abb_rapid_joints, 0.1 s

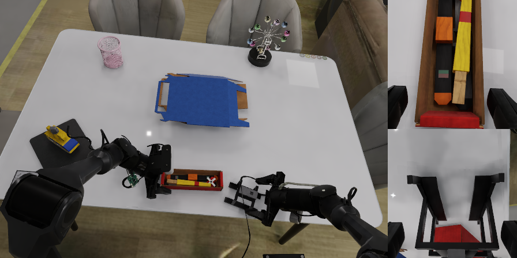R joints -10 85 -29 59 40 60, 239 -201 47, 25 54 -80, -93 38 -3, 87. L joints -20 111 -57 -53 45 109, 289 70 31, 3 -58 -81, -100 -2 -2, 74. Camera 6 47 814, 51 -6 -86, 3 -100 9
T_ROB_R: MoveAbsJ [-10.0,84.9,-29.1,58.8,39.7,59.6], vmax, fine, tool0;
T_ROB_R: g_MoveTo 87.2;
T_ROB_L: MoveAbsJ [-19.9,110.7,-56.7,-53.4,44.8,108.7], vmax, fine, tool0;
T_ROB_L: g_MoveTo 74.0;

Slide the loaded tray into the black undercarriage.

T_ROB_R: MoveAbsJ [-10.0,84.6,-29.2,58.1,40.4,59.5], vmax, fine, tool0;
T_ROB_R: g_MoveTo 88.4;
T_ROB_L: MoveAbsJ [-19.8,111.2,-56.5,-53.8,45.0,109.1], vmax, fine, tool0;
T_ROB_L: g_MoveTo 75.3;
